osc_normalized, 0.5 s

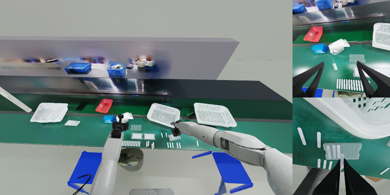R 570 -243 57, 0 -1 -100, 22 -97 1, 9. L 604 280 250, 79 7 -61, -1 -99 -12, 90. Base. Camera 157 59 1012, 71 0 -70, 0 -100 0

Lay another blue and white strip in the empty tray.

[0.017, 0.012, -0.078, 0.017, 0.003, 0.007, 0.87, 0.000, 0.000, 0.000, 0.000, 0.000, 0.000, -0.99, 0.000, 0.000, 0.000]
